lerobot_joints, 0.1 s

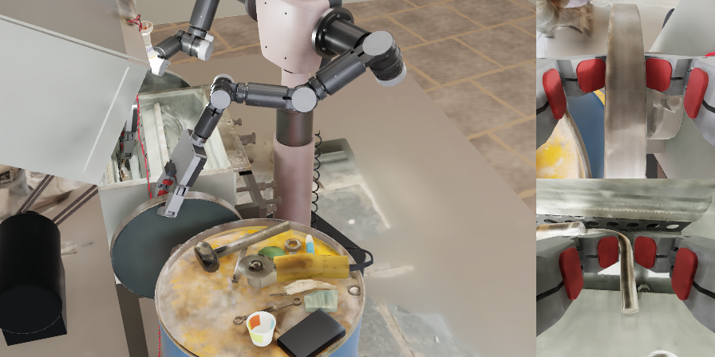R joints -61 94 -121 67 2 -88 -129, 511 -393 -111, 18 -9 -98, -39 -92 1, 12. L joints -149 -107 133 -41 -20 67 -19, 670 163 72, 44 -20 -87, -41 -91 1, 11. Torso joints 135. Base. Head -10 60. Camera 1366 1571 1378, -49 -62 -61, -78 62 0
{"right_j1.pos": -60.7, "right_j2.pos": 94.2, "right_j3.pos": -120.6, "right_j4.pos": 67.0, "right_j5.pos": 1.5, "right_j6.pos": -87.9, "right_j7.pos": -129.3, "right_grip.pos": 11, "left_j1.pos": -148.5, "left_j2.pos": -106.8, "left_j3.pos": 133.0, "left_j4.pos": -40.9, "left_j5.pos": -20.3, "left_j6.pos": 67.5, "left_j7.pos": -19.5, "left_grip.pos": 11, "t1.pos": 135.2, "forward.pos": 0.0, "left.pos": 0.0, "turn_left.pos": 0.0, "pan.pos": -9.9, "tilt.pos": 60.0}

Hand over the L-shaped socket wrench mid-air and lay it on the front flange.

{"right_j1.pos": -61.6, "right_j2.pos": 94.3, "right_j3.pos": -121.2, "right_j4.pos": 68.6, "right_j5.pos": 0.6, "right_j6.pos": -88.7, "right_j7.pos": -128.6, "right_grip.pos": 11, "left_j1.pos": -148.5, "left_j2.pos": -106.8, "left_j3.pos": 133.0, "left_j4.pos": -40.9, "left_j5.pos": -20.3, "left_j6.pos": 67.5, "left_j7.pos": -19.5, "left_grip.pos": 10, "t1.pos": 135.2, "forward.pos": 0.0, "left.pos": 0.0, "turn_left.pos": 0.0, "pan.pos": -9.8, "tilt.pos": 60.0}
